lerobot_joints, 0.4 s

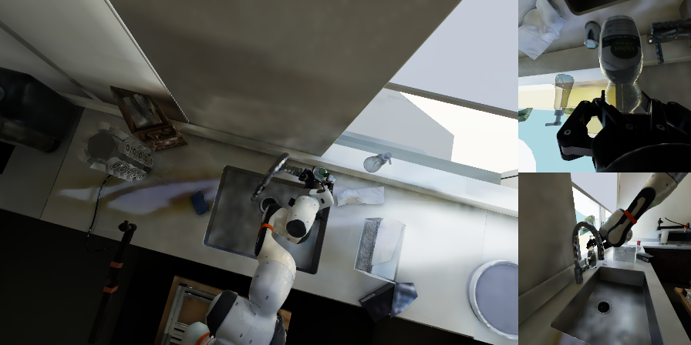R joints -19 24 0 -119 -6 195 2, 734 -218 217, 76 -20 -62, 25 97 -1, 66. Camera 449 -28 1356, 19 5 -98, 27 -96 0
{"j1.pos": -18.7, "j2.pos": 23.9, "j3.pos": 0.4, "j4.pos": -119.0, "j5.pos": -6.4, "j6.pos": 195.2, "j7.pos": 2.0, "grip.pos": 75}

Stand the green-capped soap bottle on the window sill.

{"j1.pos": -20.6, "j2.pos": 18.3, "j3.pos": 0.2, "j4.pos": -120.3, "j5.pos": -6.4, "j6.pos": 190.6, "j7.pos": 3.1, "grip.pos": 29}
